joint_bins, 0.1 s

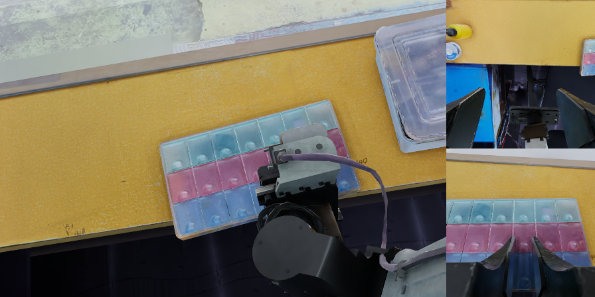R joints 62 97 16 55 54 22, 256 -40 43, 96 10 -26, 10 -99 -1, 20. L joints 12 86 111 -86 4 11, 280 303 316, 49 3 -87, 1 -100 -3, 87. Camera 3 -7 712, 39 5 -92, -13 -99 -10

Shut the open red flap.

129 110 134 107 130 130 61 128 128 128 128 128 128 255
